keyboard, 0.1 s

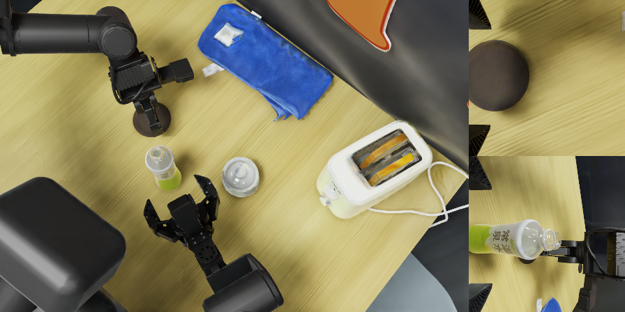R -134 1043 277, -43 50 75, 87 0 49, 108. L -212 1172 493, 1 100 0, 38 0 -92, 108. Camera 1197, 0 95 31, 100 0 0

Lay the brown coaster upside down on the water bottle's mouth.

L> f5
